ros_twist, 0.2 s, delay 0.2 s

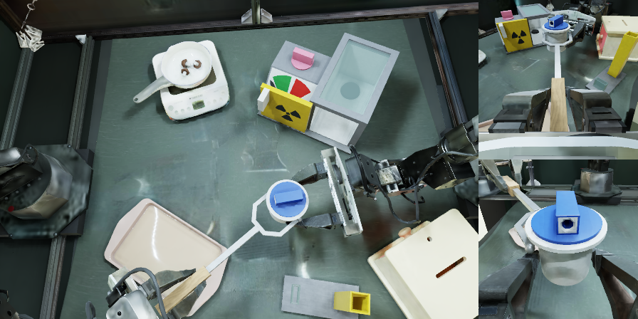R -74 -40 117, -17 98 -9, 98 17 -1, 53. L -195 117 147, 55 -71 -43, -80 -60 -2, 18. Camera -222 9 732, 36 5 -93, -3 -100 -7

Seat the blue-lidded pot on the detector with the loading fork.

right_twist: {linear: {x: 0.000, y: 0.000, z: 0.000}, angular: {x: 0.00, y: 0.00, z: 0.00}}
right_gripper: {position: 0.042}
left_twist: {linear: {x: 0.019, y: -0.024, z: 0.000}, angular: {x: 0.00, y: 0.00, z: 0.00}}
left_gripper: {position: 0.004}
